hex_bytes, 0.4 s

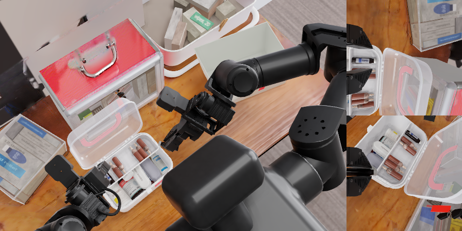R -14 1149 430, -46 89 -7, 28 22 94, 15. L -216 1121 329, -10 88 46, 73 -25 64, 38. Camera 1305, 0 91 41, 100 0 0

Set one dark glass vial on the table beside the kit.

7088B97A688F7B36B7FFF7D684582C8417FE8259ED
